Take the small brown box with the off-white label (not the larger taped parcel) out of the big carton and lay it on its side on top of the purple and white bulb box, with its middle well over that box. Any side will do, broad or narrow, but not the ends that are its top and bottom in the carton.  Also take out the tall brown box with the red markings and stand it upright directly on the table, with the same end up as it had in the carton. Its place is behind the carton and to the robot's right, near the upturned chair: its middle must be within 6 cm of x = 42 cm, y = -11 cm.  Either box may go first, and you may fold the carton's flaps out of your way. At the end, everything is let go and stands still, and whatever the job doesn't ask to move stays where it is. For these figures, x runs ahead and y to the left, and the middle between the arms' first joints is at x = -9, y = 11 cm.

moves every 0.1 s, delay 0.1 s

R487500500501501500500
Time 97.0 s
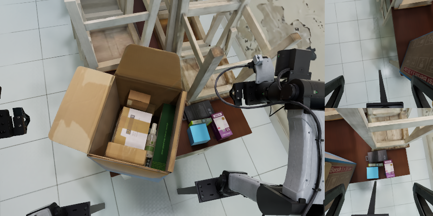C566 R586646327493587548598498518098 L413648296494590544599498516098

R474499500502503501500
R462499500503505501500
R461497500504509501500
R465496500505512501500
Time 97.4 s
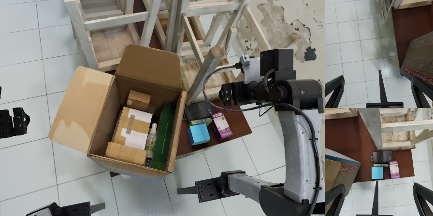C566 R573647327490587548597499522098 L413648296494590544599498516098

R467496501506514501500
R468497502507515502500
R466499504507515502500
R479501506505514501500
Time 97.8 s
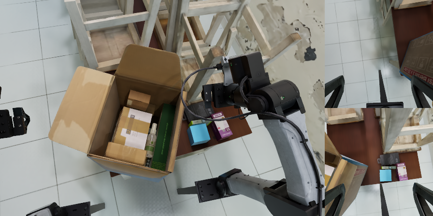C566 R559646325491585552598500518098 L413648296494590544599498516098

R478502508505514501500
R475501507507514501500
R465500504508512501500
R475498505507511502500
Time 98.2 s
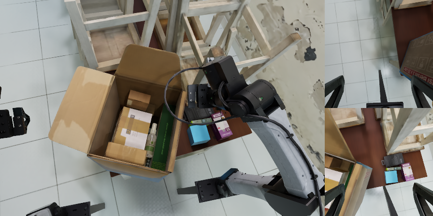C566 R548649325494584554599499513098 L413648296494590544599498516098

R477497507508512502500
R474495507509513503500
R463495504511512503500
R472494505509510503500
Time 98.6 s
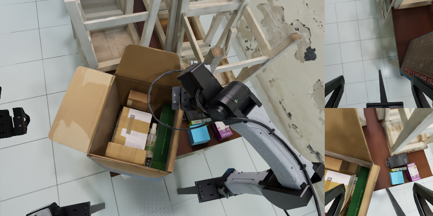C566 R537651324497582557600499508098 L413648296494590544599498516098

R475495506510511504500
R473495506511512504500
R464497504512512504500
R472497504510510504500
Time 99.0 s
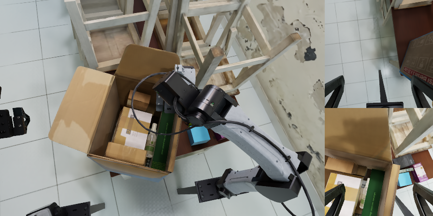C566 R527653323498579561600500503098 L413648296494590544599498516098

R475500505510511504500
R475501504511512505500
R467505503511511504500
R473504502510509504500
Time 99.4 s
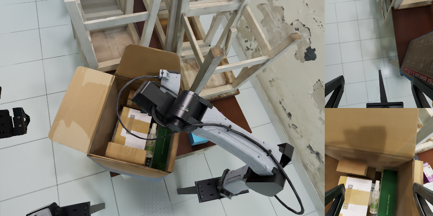C566 R517657322501576565600502497098 L413648296494590544599498516098

R476507503510510504500
R478509502511511505500
R474515500511511504500
R479514501509509503500
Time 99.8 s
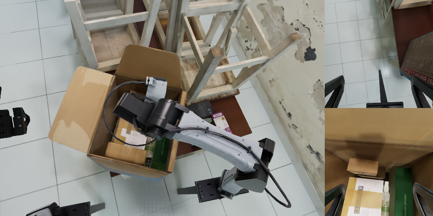C566 R509662321502573568600505492098 L413648296494590544599498516098

R485513502508509503500
R490509503509508503500
R490510502508507502500
R491513501507506500500
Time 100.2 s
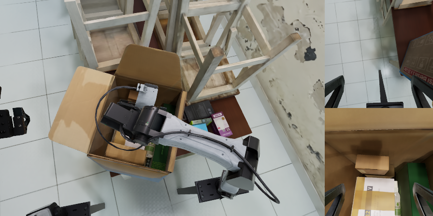C566 R502667320502570571599510487098 L413648296494590544599498516098

R494513501506506499500
R497510502506505499500
R498508501506505498500
R498508501506504498500
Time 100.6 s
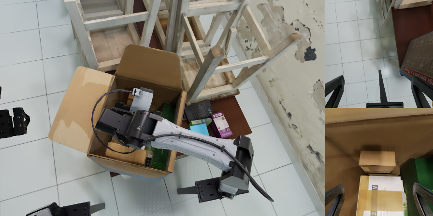C566 R499670319503569572598512485098 L413648296494590544599498516098

R498509501506504497500
R498508502506504498500
R500506502505504497500
R502504503505503497500
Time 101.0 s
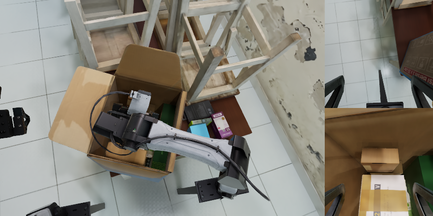C566 R498672319503568573598513483098 L413648296494590544599498516098

R503502503505503497500
R504500502505503497500
R504500502505502497500
R504501502504502496500
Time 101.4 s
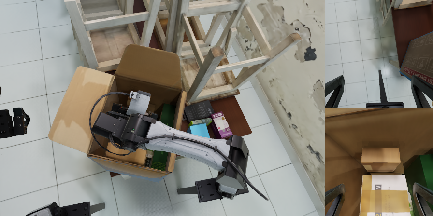C566 R497673319504567574598514482098 L413648296494590544599498516098

R504502502503502496500
R504502502502501497500
R503500501
R502499500
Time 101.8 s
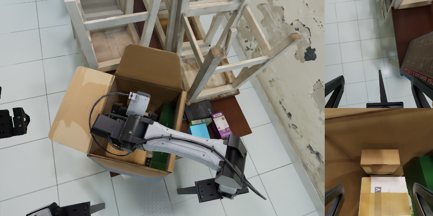C566 R498673320506565576598512482098 L413648296494590544599498516098

R502498499
R501499499
hold
hold
hold
hold
R501498499
R501498499
hold
hold
hold
R501498499
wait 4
R502508510
R502518521500501500500
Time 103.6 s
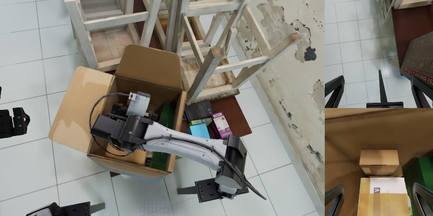C566 R498674320507565576598511482098 L413648296494590544599498516098

R501527531
R498530540500502503500
R494524532500500504500
R490523528500499504500
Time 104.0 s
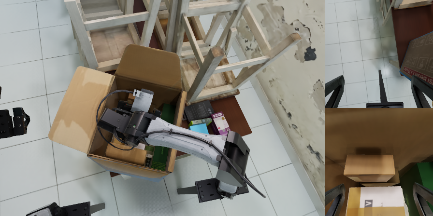C566 R503680328511565575597508479098 L413648296494590544599498516098

R487525526500498503500
R488526524499498503500
R491527524
R492525518
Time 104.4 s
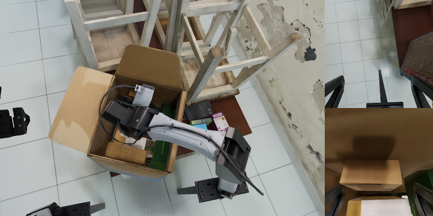C566 R502683333508564576597511480098 L413648296494590544599498516098

R492522513
R491519509
R491518508
R492518507498500500494
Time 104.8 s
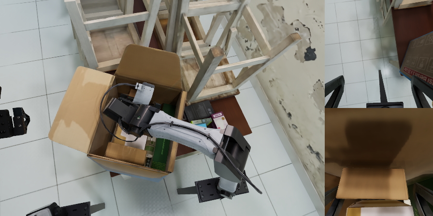C566 R501685335507564576597512481098 L413648296494590544599498516098

R494515506499500500494
R496507505499500500488
R498499503500500501488
R499497502501500501488
